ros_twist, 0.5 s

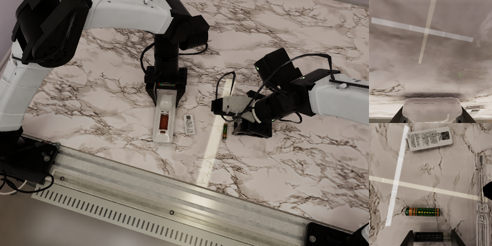R 216 -99 29, -9 45 -89, 98 19 0, 41. L 232 92 14, -44 -11 -89, 23 -97 0, 51. Camera -101 -39 701, 39 9 -92, 28 -96 2

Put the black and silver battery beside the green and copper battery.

right_twist: {linear: {x: 0.001, y: 0.000, z: -0.002}, angular: {x: 0.00, y: 0.00, z: 0.01}}
right_gripper: {position: 0.057}
left_twist: {linear: {x: 0.000, y: 0.000, z: 0.000}, angular: {x: 0.00, y: 0.00, z: 0.00}}
left_gripper: {position: 0.030}
